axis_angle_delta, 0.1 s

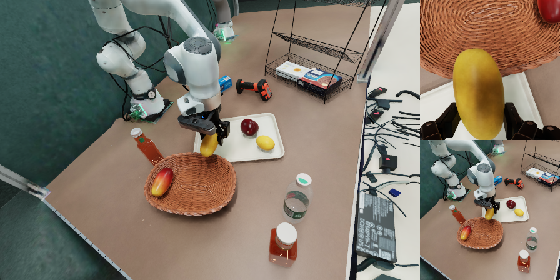R 507 -174 116, -11 -2 -99, -99 -8 11, 56. Camera 824 -542 635, -46 51 -73, 86 46 -21

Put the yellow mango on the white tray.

position: 1.3 3.5 0.1; rotation: 0.33 0.23 0.92 1.1; gripper: 1.5
